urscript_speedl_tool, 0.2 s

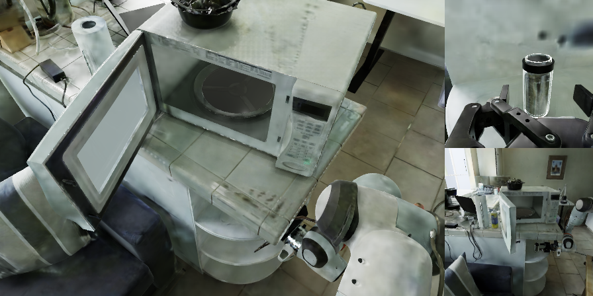R 118 1013 537, -66 15 73, 74 3 67, 85. Camera 1073, 0 79 62, 100 0 0

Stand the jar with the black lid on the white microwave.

speedl(in_tool([-0.002, 0.004, 0.075, -0.10, 0.01, 0.02]), a=5)
rq_move(0)
